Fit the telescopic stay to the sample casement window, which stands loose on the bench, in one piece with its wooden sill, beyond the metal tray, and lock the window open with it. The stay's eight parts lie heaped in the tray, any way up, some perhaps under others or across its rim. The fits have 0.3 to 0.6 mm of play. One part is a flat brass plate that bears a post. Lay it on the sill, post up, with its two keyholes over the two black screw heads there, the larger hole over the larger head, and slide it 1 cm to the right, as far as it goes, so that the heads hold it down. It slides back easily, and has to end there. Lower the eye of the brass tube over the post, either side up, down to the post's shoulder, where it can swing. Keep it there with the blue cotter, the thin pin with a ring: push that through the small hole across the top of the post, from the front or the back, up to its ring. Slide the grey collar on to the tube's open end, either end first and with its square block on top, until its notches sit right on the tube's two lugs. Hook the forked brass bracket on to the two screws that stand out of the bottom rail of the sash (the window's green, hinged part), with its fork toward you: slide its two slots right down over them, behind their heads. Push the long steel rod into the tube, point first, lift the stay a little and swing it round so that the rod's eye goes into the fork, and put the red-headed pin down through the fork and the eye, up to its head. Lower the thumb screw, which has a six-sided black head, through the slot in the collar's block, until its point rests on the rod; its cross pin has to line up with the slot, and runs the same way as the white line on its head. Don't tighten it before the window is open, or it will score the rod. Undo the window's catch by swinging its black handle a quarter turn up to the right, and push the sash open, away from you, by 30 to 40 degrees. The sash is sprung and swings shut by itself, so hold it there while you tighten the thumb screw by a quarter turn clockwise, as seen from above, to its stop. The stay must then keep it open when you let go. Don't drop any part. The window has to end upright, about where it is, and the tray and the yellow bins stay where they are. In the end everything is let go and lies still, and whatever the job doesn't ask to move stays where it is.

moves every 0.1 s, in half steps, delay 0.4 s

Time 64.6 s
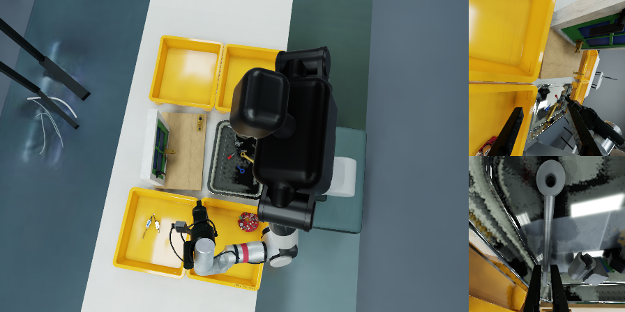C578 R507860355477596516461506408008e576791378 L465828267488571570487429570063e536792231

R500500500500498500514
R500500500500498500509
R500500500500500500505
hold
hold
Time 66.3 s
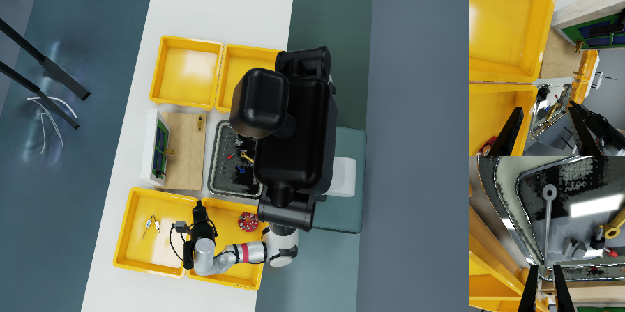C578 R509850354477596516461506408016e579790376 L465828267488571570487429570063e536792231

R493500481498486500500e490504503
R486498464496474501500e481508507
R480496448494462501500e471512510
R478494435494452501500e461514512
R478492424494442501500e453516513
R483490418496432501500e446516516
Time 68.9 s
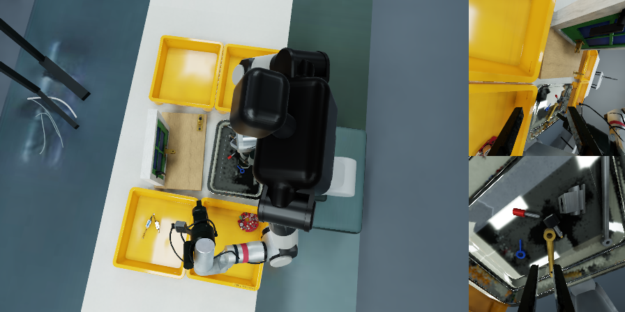C578 R516852320500600496566503575016e516786387 L465828267488571570487429570063e536792231

hold
hold
hold
R498512500500500500512
R498524500500502500512
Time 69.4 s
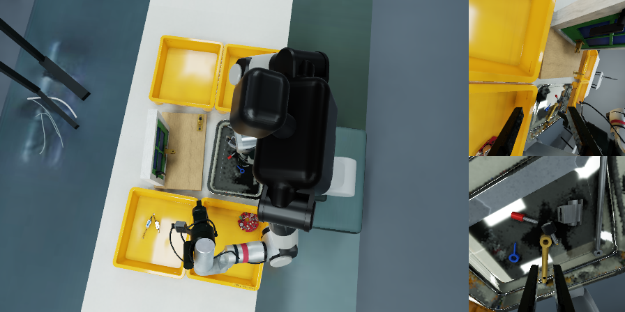C578 R516852323500600500559500581016e513784387 L465828267488571570487429570063e536792231

R500522500500502500507
R504518497
R502518498
R502518500
R502518500
R502514498
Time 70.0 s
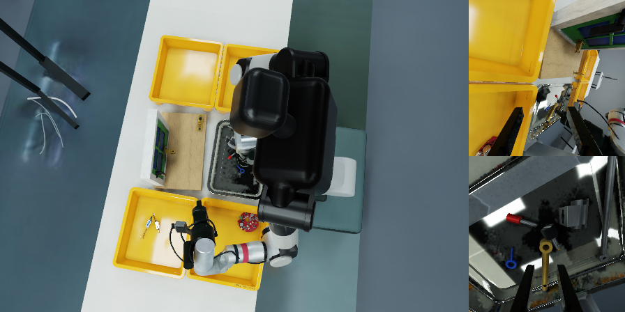C578 R515856323500600500559500580028e514785387 L465828267488571570487429570063e536792231

R502510498
R502508498
R502508500
R502504500
hold
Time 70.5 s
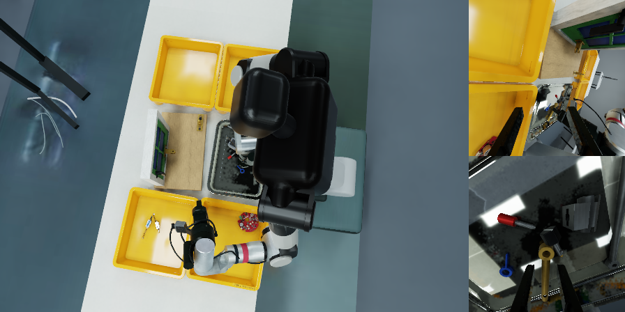C578 R515860323500600500559500580028e515785387 L465828267488571570487429570063e536792231

R500500498500500500472
R500500498500500500472
R502500500500500500487
R502500500500500500488
R500500500500500500488
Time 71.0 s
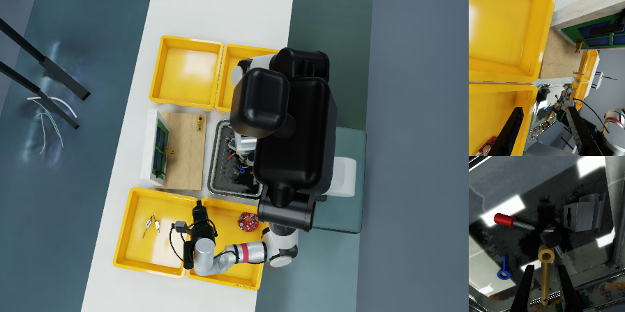C578 R515861323500600500559500580021e515785386 L465828267488571570487429570063e536792231

R500500500500500500488
R500494500
R500490500
R498480500
R496474501
R496460501
R498446500
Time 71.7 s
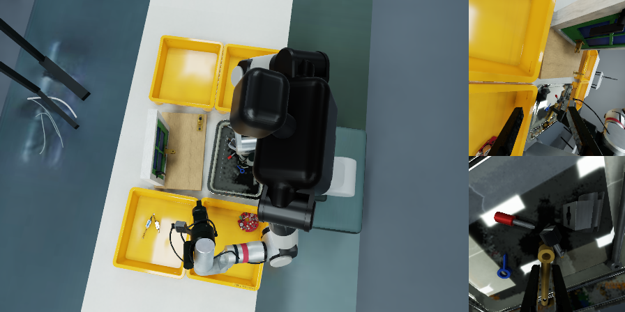C578 R516861323500600500559500581013e515785386 L465828267488571570487429570063e536792231

R496442499e468478501
R496444499e462472500
R494468503
R496490503
hold
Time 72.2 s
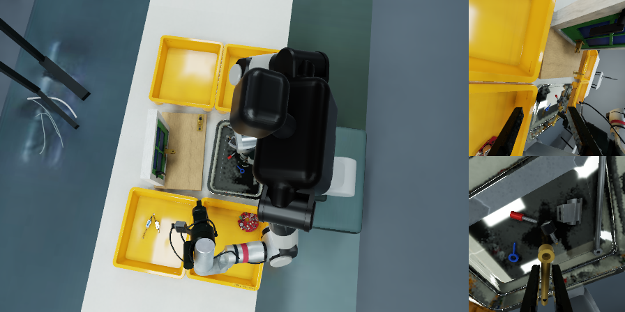C578 R516851323501600500559499580013e513784387 L465828267488571570487429570063e536792231

hold
hold
R487504510502506500490e495494505
R458510533508522499490e483480519
R417514563514544496490e469460535
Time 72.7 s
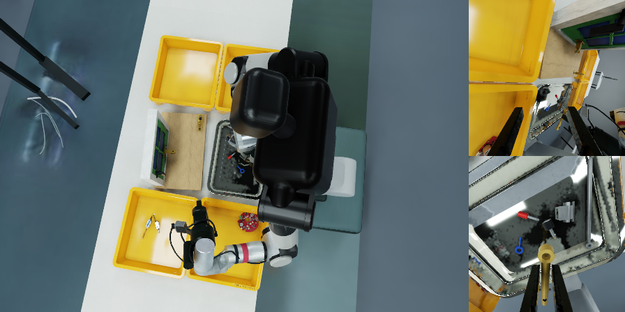C578 R516845323500600500559500581013e508780387 L465828267488571570487429570063e536792231

R379508585514564498490e459440549
R353492595512580500490e458424555
R338468595505588503490e462416554
R335446584497590509490e470414553
R349432571494582511490e478420544
R378434551490564512490e487436532
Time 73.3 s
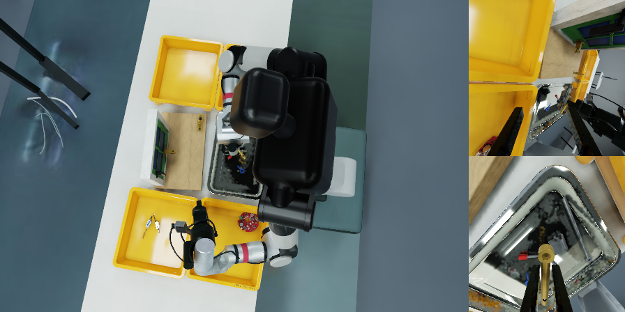C578 R497847337506600508585491552013e502771395 L465828267488571570487429570063e536792231

R424454530491540509490e495460521
R470482513497514505490e499484506
R494498503
hold
hold
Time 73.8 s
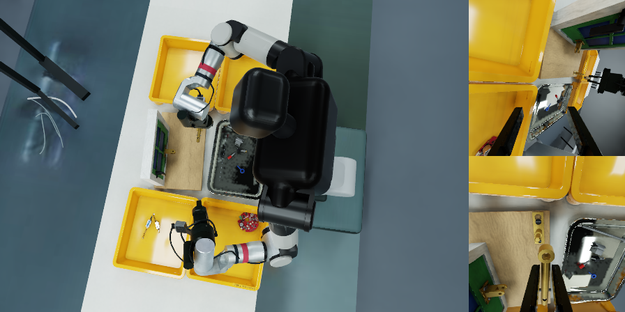C578 R462833355503600499599497485013e496753406 L465828267488571570487429570063e536792231

hold
R500512500e499504496
R500536500503500504490e501514492
R502542500e500516490
R506524499e501510494
R500506500
hold
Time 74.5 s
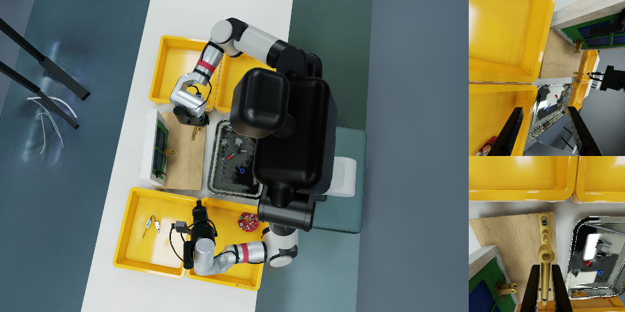C578 R459834356500600499598499481013e495751406 L465828267488571570487429570063e536792231

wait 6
R500502498
R500504498
R500504500
R500504500
R502506500
R502506500
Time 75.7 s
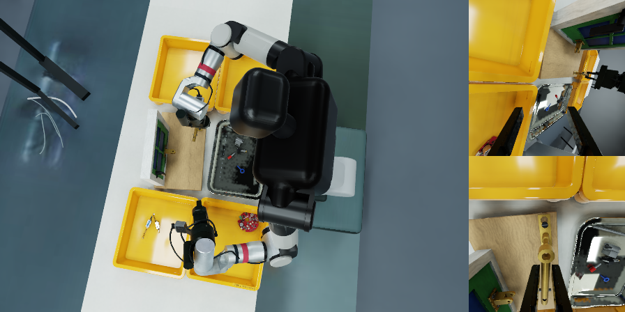C578 R459838356500600500598500481013e496753405 L465828267488571570487429570063e536792231

R502506500
R500504500
R502506500
R502506500
R502506500
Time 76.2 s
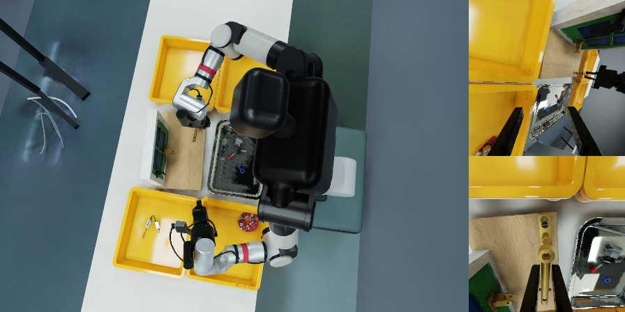C578 R459839355500600499598500481013e496754405 L465828267488571570487429570063e536792231

R500504502
R500504502
R500506502
R502506500
R502506500
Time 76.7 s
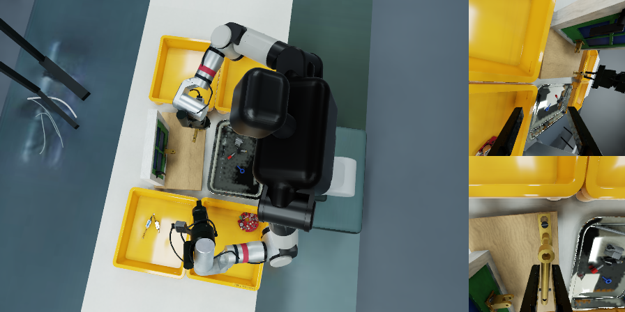C578 R459840355500600499598500481013e496754405 L465828267488571570487429570063e536792231

R500506500
R502506500
R502506500
R500506500
R500506500
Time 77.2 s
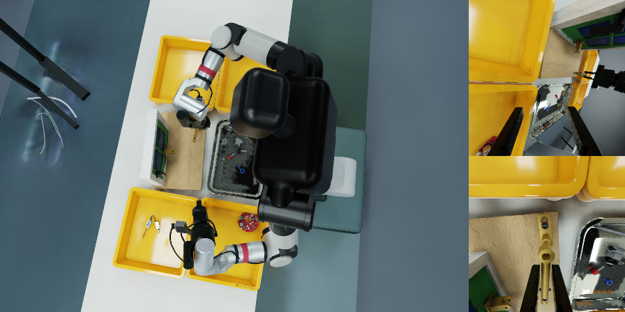C578 R459841356500600500598500481013e496755404 L465828267488571570487429570063e536792231

R502504500
R502504500
R500506500
R500506500
R502506500
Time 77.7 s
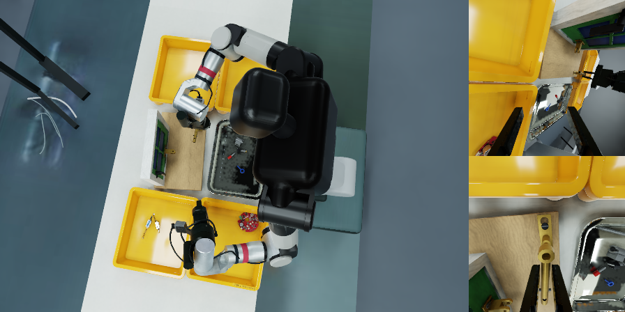C578 R459843356500600499598500481013e496755404 L465828267488571570487429570063e536792231

R502506500
R500506500
R500506500
R500504500
R502504500
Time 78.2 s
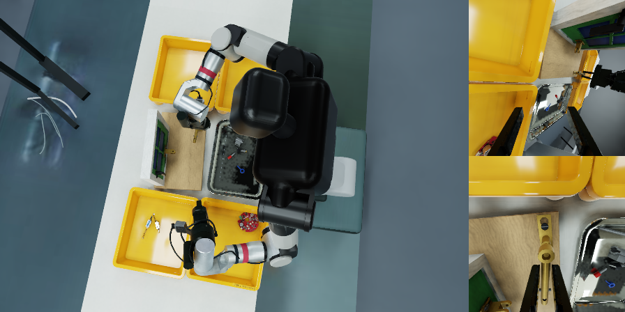C578 R459844355500600499598500481013e496756404 L465828267488571570487429570063e536792231

R502506500
R500506500
R500504500
R500506500
R502506500
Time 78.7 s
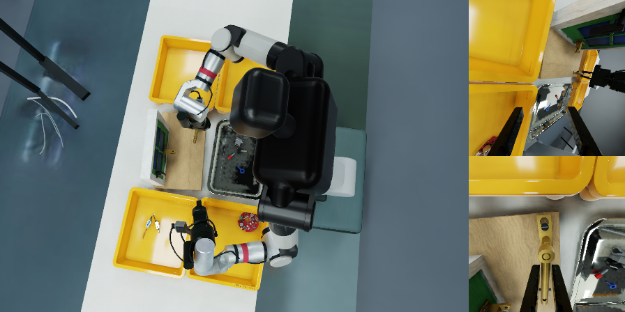C578 R459845355500600499598500481013e496756403 L465828267488571570487429570063e536792231

R502506500
R500504500
R500506500
R500506500
R502506500
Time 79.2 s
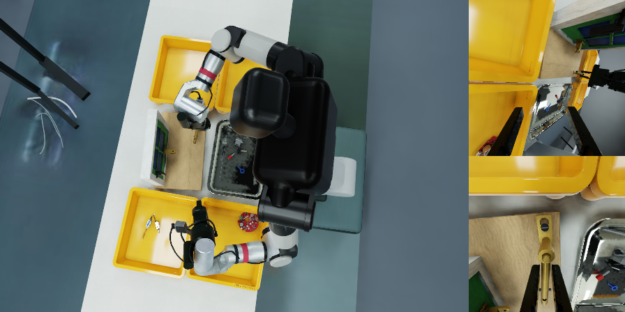C578 R459846355500600499598500481013e496757403 L465828267488571570487429570063e536792231

R500504500
hold
R500500500
hold
R500498500
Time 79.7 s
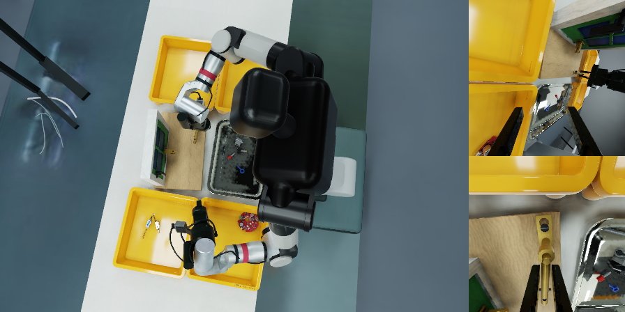C578 R459847355500600499598500481013e496757403 L465828267488571570487429570063e536792231

hold
R500498500500500500514
R500500502500500500509
R500500502500500500506
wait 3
R500492500
R500486500
R498468500
R498452500
R498450500
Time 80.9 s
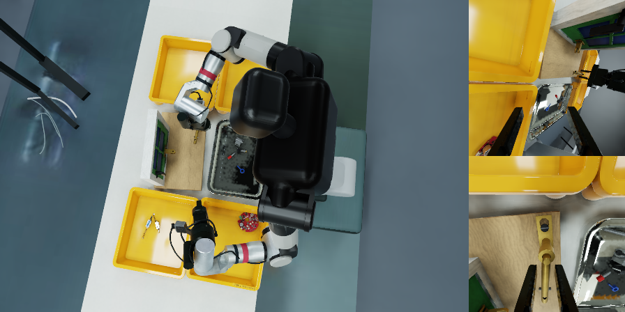C578 R459846355500600499598500481022e496757403 L465828267488571570487429570063e536792231

R498454500
R498474500
R498492500
hold
hold
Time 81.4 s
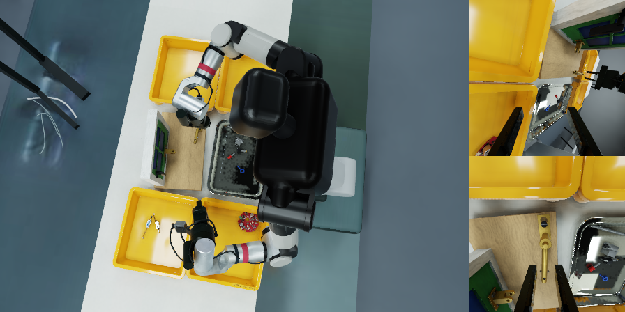C578 R460837355500600499598500481022e495753405 L465828267488571570487429570063e536792231

R502502500e500502498
R503502495500494500500e497502496
R507504491502486498500e497502492
R512506486502478498500e494502489
R515508481499472496500e494502489
R519510477499466496500e494504487
R522510474499462496500e491504483
